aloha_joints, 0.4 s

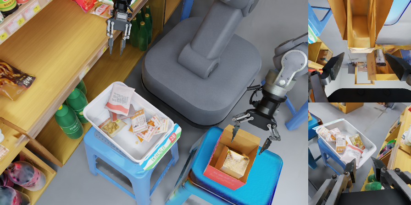R joints -94 71 27 122 -24 -23 -31, 359 -130 204, 66 38 -64, 69 -65 32, 36. L joints 145 8 -54 -117 84 15 36, 362 429 189, 63 15 -76, -20 98 3, 87. Camera 762 372 960, -38 -30 -88, -64 77 2
[2.526, 0.144, -0.942, -2.043, 1.459, 0.263, 0.637, 0.99, -1.648, 1.244, 0.473, 2.132, -0.419, -0.394, -0.546, 0.40]

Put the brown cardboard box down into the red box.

[2.396, -0.127, -0.972, -2.181, 1.583, 0.018, 0.660, 1.00, -1.648, 1.244, 0.473, 2.132, -0.419, -0.394, -0.546, 0.40]
